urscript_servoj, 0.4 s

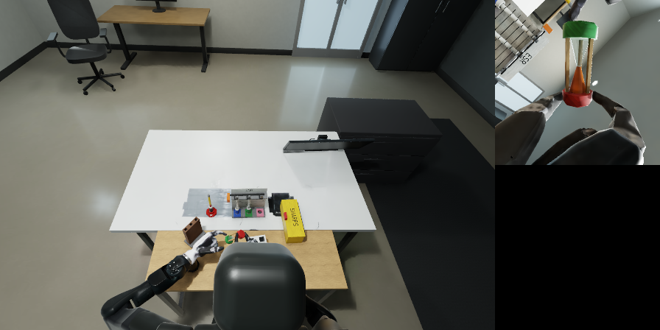R joints -20 -13 42 -20 -126 15 -20, 368 52 247, 93 34 17, -37 69 63, 35, tips 5 94 178, 6 148 193, -8 97 125, -27 96 127, -46 98 126. L joints -24 54 -47 -17 -57 -9 8, 364 128 185, -4 -87 49, 99 -11 -13, 54, tips 37 88 158, 40 163 168, 39 104 106, 57 107 99, 74 111 95. Camera -47 37 1144, 66 0 -75, 3 -100 3
servoj([-0.3521, -0.2188, 0.7278, -0.3421, -2.1926, 0.2617, -0.3481]) # right
rq_move(161) # right
set_thumb([0.005, 0.094, 0.178]) # right
set_index([0.006, 0.148, 0.193]) # right
set_middle([-0.008, 0.097, 0.125]) # right
set_ring([-0.027, 0.096, 0.127]) # right
set_little([-0.046, 0.098, 0.126]) # right
servoj([-0.4137, 0.9454, -0.8282, -0.2934, -0.9923, -0.1583, 0.1361]) # left
rq_move(110) # left
set_thumb([0.037, 0.088, 0.158]) # left
set_index([0.040, 0.163, 0.168]) # left
set_middle([0.039, 0.104, 0.106]) # left
set_ring([0.057, 0.107, 0.099]) # left
set_little([0.074, 0.111, 0.095]) # left

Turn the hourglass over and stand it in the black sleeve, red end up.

servoj([-0.3066, -0.1757, 0.6660, -0.3483, -2.2120, 0.2056, -0.3963]) # right
rq_move(191) # right
set_index([0.006, 0.147, 0.193]) # right
servoj([-0.4916, 0.9870, -0.7678, -0.2197, -1.1129, -0.0916, -0.0865]) # left
rq_move(93) # left
set_index([0.040, 0.162, 0.168]) # left
set_middle([0.038, 0.104, 0.105]) # left
